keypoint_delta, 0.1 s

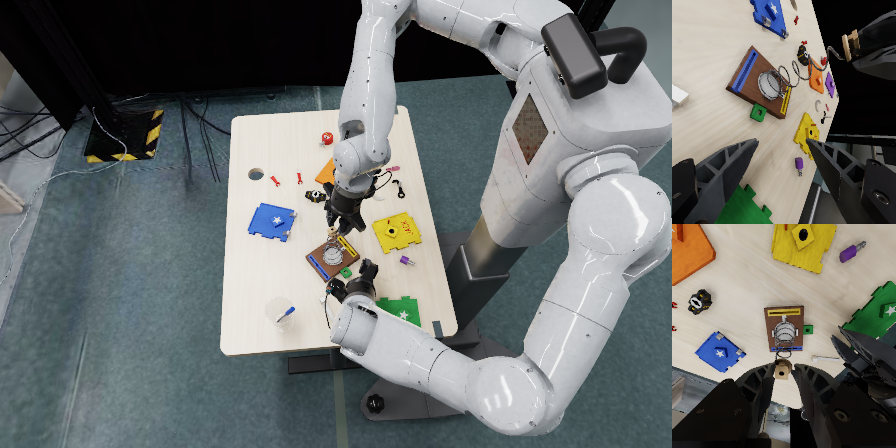R -9 912 517, -21 97 -13, 55 0 -83, 25. L 58 996 434, 7 64 76, 39 -72 57, 60. Camera 1071, 0 86 50, 100 0 0

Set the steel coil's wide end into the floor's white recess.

R503483502501500495496500502 L500478500484527478513474520
